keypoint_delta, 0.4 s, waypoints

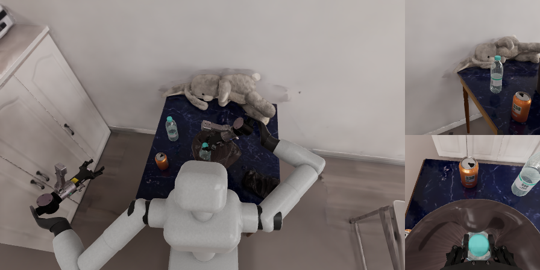R 3 1038 595, -70 72 3, 5 0 100, 30. L -541 1026 477, 48 28 83, 86 1 -50, 71. Camera 1263, -1 84 54, 100 1 0

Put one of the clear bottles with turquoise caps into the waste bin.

R499509500501501478503501520
